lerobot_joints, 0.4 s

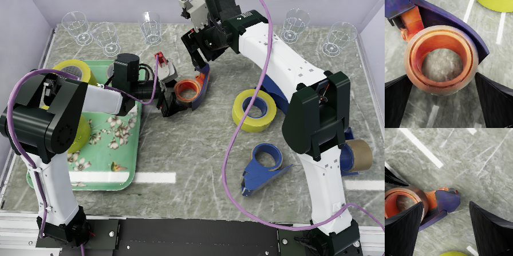R joints 28 137 126 -39 -12 -13, 509 1 111, 45 48 -76, 72 -69 -1, 64. L joints -16 122 59 31 52 24, 416 65 30, 29 -89 -34, -95 -32 4, 86. Camera -1 2 731, 40 3 -92, 3 -100 -2
{"right_j1.pos": 27.9, "right_j2.pos": 137.2, "right_j3.pos": 126.1, "right_j4.pos": -39.1, "right_j5.pos": -12.0, "right_j6.pos": -13.2, "right_grip.pos": 74, "left_j1.pos": -16.1, "left_j2.pos": 122.0, "left_j3.pos": 58.7, "left_j4.pos": 30.7, "left_j5.pos": 52.4, "left_j6.pos": 24.5, "left_grip.pos": 100}

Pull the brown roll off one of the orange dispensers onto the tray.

{"right_j1.pos": 27.8, "right_j2.pos": 137.4, "right_j3.pos": 125.9, "right_j4.pos": -38.9, "right_j5.pos": -12.2, "right_j6.pos": -13.6, "right_grip.pos": 75, "left_j1.pos": -16.2, "left_j2.pos": 122.3, "left_j3.pos": 59.0, "left_j4.pos": 32.5, "left_j5.pos": 52.3, "left_j6.pos": 24.1, "left_grip.pos": 99}
